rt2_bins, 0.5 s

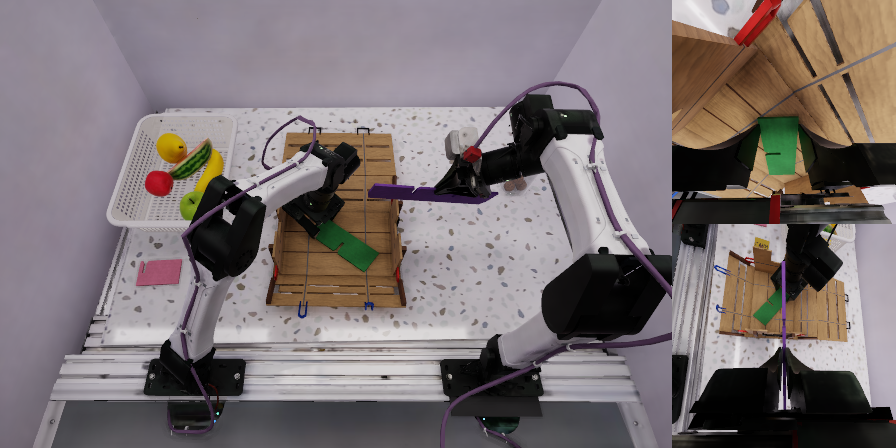R 307 -184 246, 10 84 -53, 98 2 22, 5. L 353 56 25, 17 24 -96, 78 -62 -2, 61. Camera -118 14 850, 50 0 -87, 0 -100 0

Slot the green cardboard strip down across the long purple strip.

0 128 128 128 128 128 128 255 120 130 168 101 113 127 113
